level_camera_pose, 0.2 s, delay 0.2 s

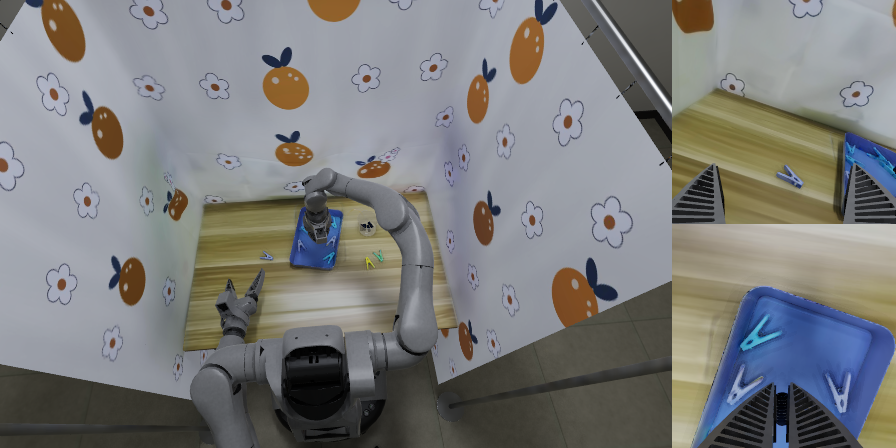R -81 1303 649, -1 100 0, -98 -1 -20, 11. L -333 1232 468, -4 40 91, 94 -31 18, 119. Camera 1385, -1 88 48, 100 1 0
R480826412499600500402499480011 L417808367496540591594469518119

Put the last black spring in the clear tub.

R492823419500600500403500474006
